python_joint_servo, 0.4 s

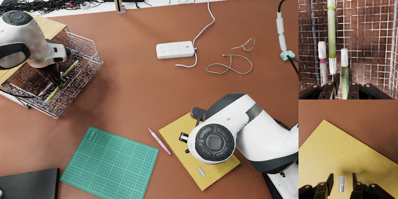R joints 53 -2 29 -165 -38 151 150, 71 -243 47, 29 -17 -94, -51 -86 0, 40. L joints -18 14 -13 -141 27 153 -21, 415 292 49, 8 11 -99, -54 -83 -14, 21. Camera -133 -55 716, 53 -5 -85, -13 -99 -3
right.servo_j([0.932, -0.029, 0.514, -2.880, -0.668, 2.629, 2.614])
right.gripper.move(0.040)
left.servo_j([-0.316, 0.245, -0.227, -2.468, 0.475, 2.673, -0.371])
left.gripper.move(0.021)

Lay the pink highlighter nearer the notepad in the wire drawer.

right.servo_j([0.918, 0.072, 0.501, -2.840, -0.774, 2.669, 2.727])
right.gripper.move(0.039)
